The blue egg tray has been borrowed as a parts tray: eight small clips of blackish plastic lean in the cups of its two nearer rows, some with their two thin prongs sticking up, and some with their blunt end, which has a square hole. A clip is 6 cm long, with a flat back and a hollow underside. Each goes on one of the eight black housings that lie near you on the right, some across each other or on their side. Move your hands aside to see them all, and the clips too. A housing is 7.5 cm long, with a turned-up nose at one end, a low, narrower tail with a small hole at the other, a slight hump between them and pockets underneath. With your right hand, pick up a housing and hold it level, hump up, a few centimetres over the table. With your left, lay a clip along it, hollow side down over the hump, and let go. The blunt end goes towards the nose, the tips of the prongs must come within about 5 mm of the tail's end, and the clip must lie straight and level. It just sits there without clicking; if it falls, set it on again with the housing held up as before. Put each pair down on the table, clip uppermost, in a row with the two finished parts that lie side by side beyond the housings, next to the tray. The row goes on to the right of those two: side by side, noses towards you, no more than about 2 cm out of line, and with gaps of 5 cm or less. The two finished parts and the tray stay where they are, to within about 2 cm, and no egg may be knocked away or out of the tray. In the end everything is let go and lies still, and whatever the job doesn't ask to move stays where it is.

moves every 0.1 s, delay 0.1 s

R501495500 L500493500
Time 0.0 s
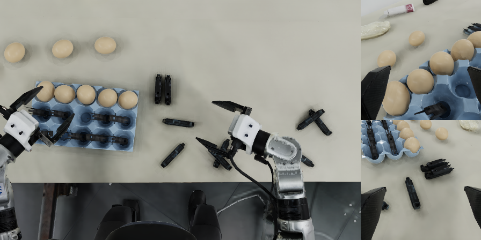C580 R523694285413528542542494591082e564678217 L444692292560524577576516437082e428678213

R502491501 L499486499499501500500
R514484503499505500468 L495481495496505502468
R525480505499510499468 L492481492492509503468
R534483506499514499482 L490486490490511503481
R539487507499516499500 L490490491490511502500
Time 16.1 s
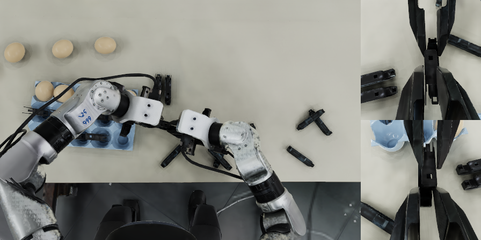C580 R504705283419555521525499597013e558678230 L497702282570570484474504404013e440655254

L498505498
L498504498
L498504498
L498504498
L499503498
L499503499500500501522
L500501500500500500522
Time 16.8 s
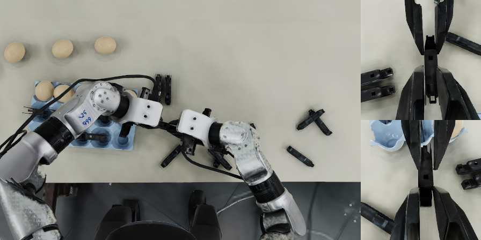C580 R504705283419555522525499597013e558678230 L497703282569570484473504404018e440655253

L500501500500500500516
hold
hold
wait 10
L498494500
L497489500
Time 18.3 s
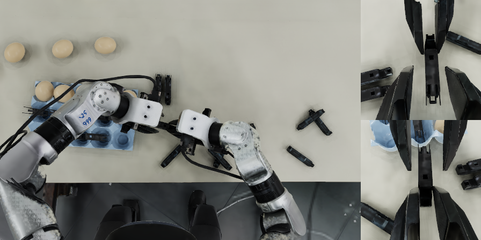C580 R504705283419555522525499597013e558678230 L497703282569570484473504404034e440655253

L494481500501500502496
L492476501501499504495
L488483499502497510500
L486492496502496515500
L484500493503495520500
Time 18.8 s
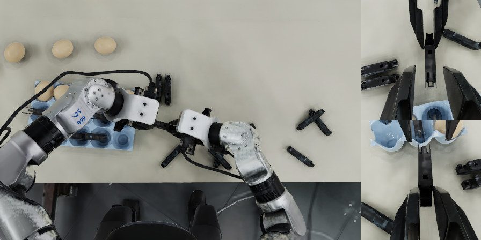C580 R504705283419555522525499597013e558678230 L492695282562577488475505403029e437648253

L481504494504494523500
L479505495504494524500
L478505496504494524500
L478505496504493524500
L478505495503493524500
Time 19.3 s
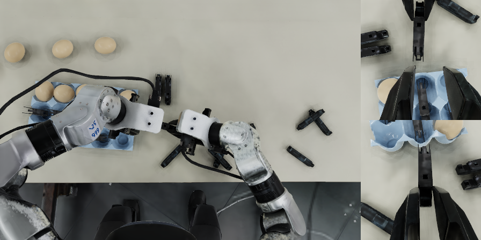C580 R504705283419555522525499597013e558678230 L485695280536593496480504402029e438641254

L477504496503494524500
L477504497503494524500
L476503497503493524500
L476503496503493525500
L475502497503493525500
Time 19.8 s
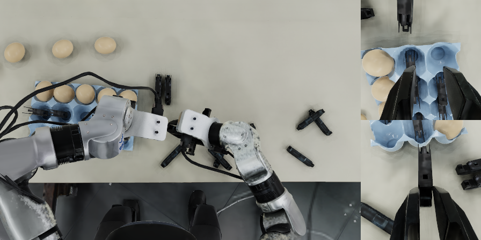C580 R504705283419555522525499597013e558678230 L477696278503600502486502401029e445637257

L475502497503493525500
L475501498503493524500
L475500498503493524500
L475499499503493525500
L476499499503493523500
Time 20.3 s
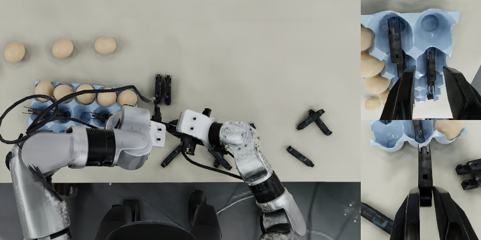C580 R504705283419555522525499597013e558678230 L469696275468595503491500400029e456635260

L481499501503494517500
L483500502502495513500
L486501502502496512500
L487501502502497512500
L489500502503497510500
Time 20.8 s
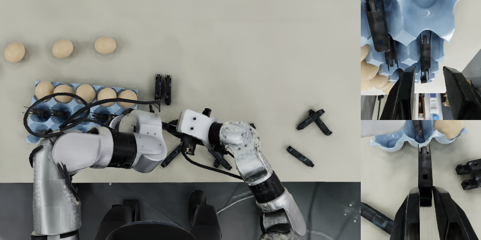C580 R504705283419555522525499597013e558678230 L464697273446584502496500400029e464636260

L490502502502497507500
L492505502502498505500
L493506502502498504500
L494503503502499503500
L495500504502499502500e503497500
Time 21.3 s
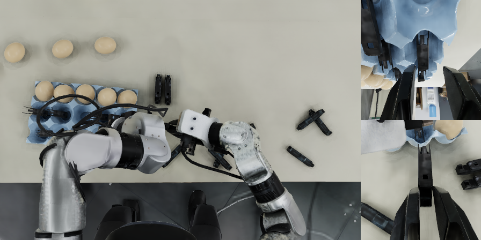C580 R504705283419555522525499597013e558678230 L462699273441581501498499400029e466638261

L496499504e503496499
L496499501
L496498502
L496498503
L497498503
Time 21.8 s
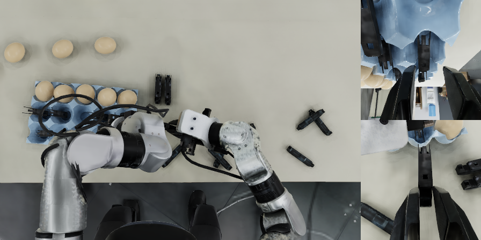C580 R504705283419555522525499597013e558678230 L462699273441581501498500400029e467638260

L498499502
hold
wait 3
R501500501500503499490
R502500502499506499490
R504500503499512498490
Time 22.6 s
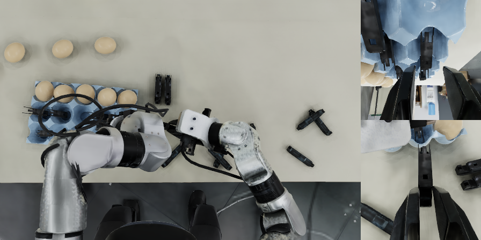C580 R504704283420555523527498596013e557679230 L461699274440580502498501400029e467638260

R506500504498517497490
R507499505498521497490
R508499506497523496490
R509500506496523496490 L499501501499498500492
R510501506496523496490 L498502502498497500492e506495499
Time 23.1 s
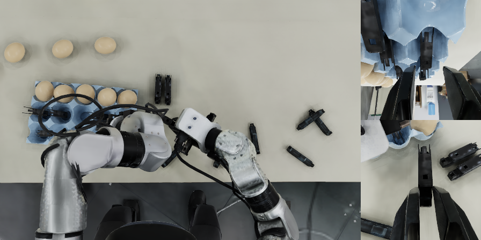C580 R506703285430558542551499586013e555681228 L461699274440580502499501400027e467637260

R511503505496524496490 L497505503496495500500e508496499
R512503504496524496490 L496508502494494500500
R513503504496524496490 L497510501496496499500
R513503504495524496490 L498510500498498500500
R513504504495523496490 L499511498
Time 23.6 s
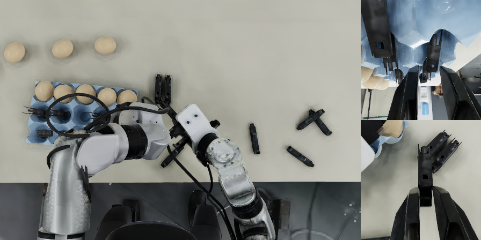C580 R510702287452563561580502560013e545686228 L460701275440580494505497400022e469638260

R512503504495523496490 L499510500
R510502505496523496490 L499508500
R504502502494521498490e494497509 L500506501
R498503505497518502490 L500504500
R498506511502518504490 L500503500
